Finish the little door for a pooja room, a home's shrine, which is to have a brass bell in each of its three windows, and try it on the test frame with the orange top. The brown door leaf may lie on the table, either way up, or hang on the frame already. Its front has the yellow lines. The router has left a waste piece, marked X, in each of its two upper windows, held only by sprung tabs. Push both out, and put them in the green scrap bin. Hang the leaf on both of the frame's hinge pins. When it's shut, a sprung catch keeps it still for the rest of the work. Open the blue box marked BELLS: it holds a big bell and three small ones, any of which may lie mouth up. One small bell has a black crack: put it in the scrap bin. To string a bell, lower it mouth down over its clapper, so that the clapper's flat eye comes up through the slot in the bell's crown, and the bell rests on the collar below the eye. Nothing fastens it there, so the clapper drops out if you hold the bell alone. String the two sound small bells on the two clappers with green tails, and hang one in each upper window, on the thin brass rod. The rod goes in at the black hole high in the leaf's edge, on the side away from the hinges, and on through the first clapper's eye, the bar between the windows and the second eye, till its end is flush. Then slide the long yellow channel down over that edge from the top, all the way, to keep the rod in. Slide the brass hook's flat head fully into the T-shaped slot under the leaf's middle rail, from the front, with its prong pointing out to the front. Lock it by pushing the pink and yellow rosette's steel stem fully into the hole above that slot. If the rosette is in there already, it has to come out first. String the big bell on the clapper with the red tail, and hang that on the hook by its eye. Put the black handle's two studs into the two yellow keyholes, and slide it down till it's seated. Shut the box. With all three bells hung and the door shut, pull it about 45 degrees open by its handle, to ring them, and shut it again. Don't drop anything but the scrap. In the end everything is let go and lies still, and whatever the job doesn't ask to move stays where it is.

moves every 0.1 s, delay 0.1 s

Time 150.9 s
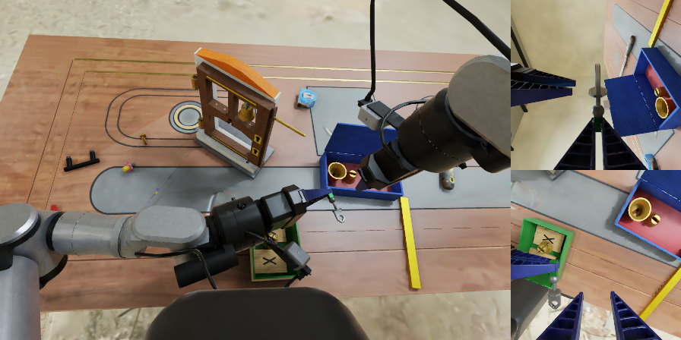C564 R566622298487599512591507542031e589538232 L552628297594510533491600497009e420623267

R519523519509498504505
R519524519509498504500
R511515510505499502500
R510517508505499502500
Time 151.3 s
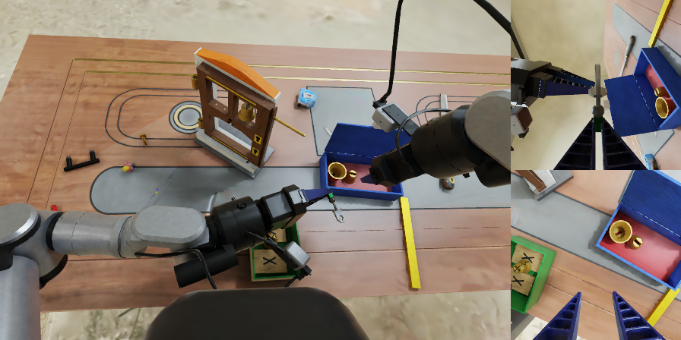C564 R574631307482595524589506545036e598544231 L552628297594510533491600497009e420623267

R513523515508498503500
R517530515507499503500
R510519508504499502500
R510519507504499502500
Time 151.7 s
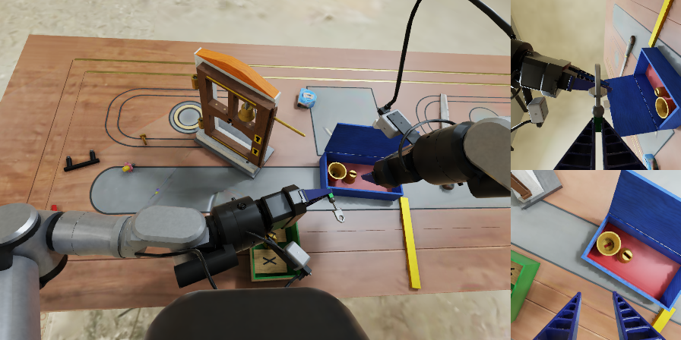C564 R578638312478592533588504548036e604549231 L552628297594510533491600497009e420623267

R512525513506499502500
R515532513506499503500
R509520507504499502500
R507519507504500502500
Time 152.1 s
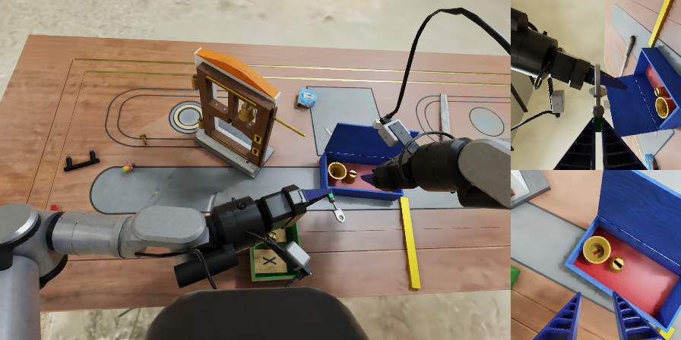C564 R583649317474588540587503550036e609556233 L552628297594510533491600497009e420623267

R509527511505499502500
R510531510504499502500
R506518509504499501500
R504514506503499501500
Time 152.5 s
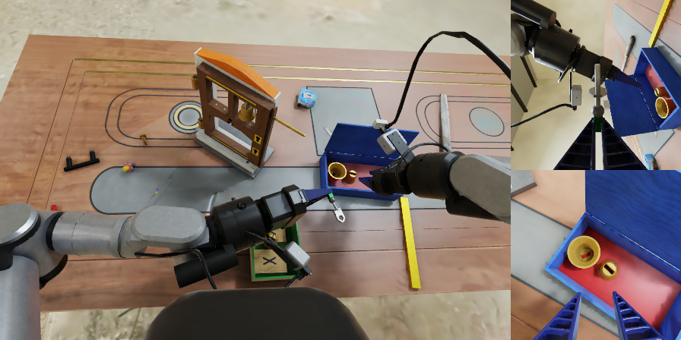C564 R587659320472585545586501551036e613562235 L552628297594510533491600497009e420623267

R504514507503499501500
R504515506502500502500
R503512505502500501500
R502509504502501501500
